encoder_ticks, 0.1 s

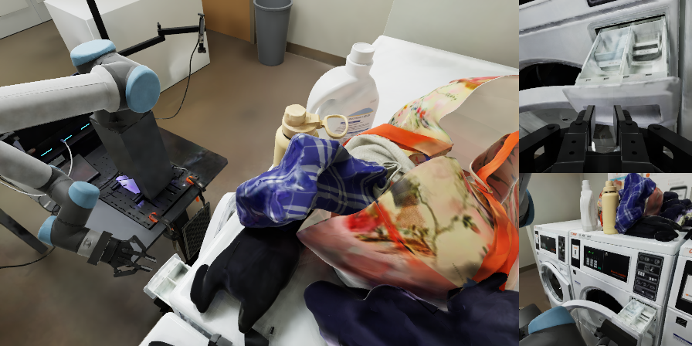R joints -275 -17 127 -161 -39 -116, 299 -283 77, 80 33 -50, 19 -93 -30, 19. Camera 788 -429 954, -33 56 -76, 86 51 0
-1083,1852,3488,220,1599,729,19

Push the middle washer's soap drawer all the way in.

-1064,1875,3471,195,1609,751,3
